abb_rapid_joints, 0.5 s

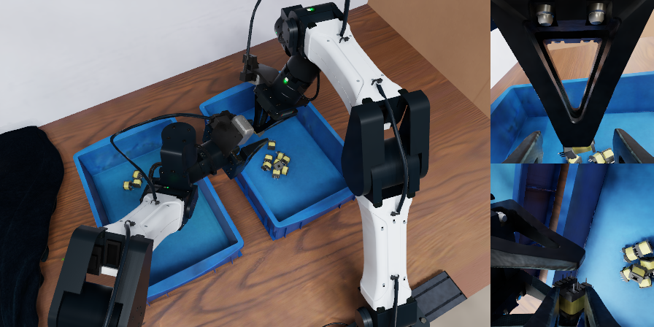R joints -10 124 116 -84 -29 -23, 418 -247 173, 7 48 -87, 22 -86 -46, 13. L joints -39 137 91 37 40 16, 415 -231 158, 17 -98 -13, -97 -15 -18, 46. Camera -16 12 834, 47 -24 -85, -46 -89 0
T_ROB_R: MoveAbsJ [-9.9,123.6,115.5,-83.7,-29.4,-22.6], vmax, fine, tool0;
T_ROB_R: g_MoveTo 13.5;
T_ROB_L: MoveAbsJ [-38.5,137.5,91.4,37.3,40.3,15.6], vmax, fine, tool0;
T_ROB_L: g_MoveTo 45.7;

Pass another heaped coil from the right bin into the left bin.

T_ROB_R: MoveAbsJ [-9.9,123.6,115.5,-83.7,-29.4,-22.8], vmax, fine, tool0;
T_ROB_R: g_MoveTo 8.7;
T_ROB_L: MoveAbsJ [-38.6,138.5,92.0,36.9,39.8,14.7], vmax, fine, tool0;
T_ROB_L: g_MoveTo 45.8;
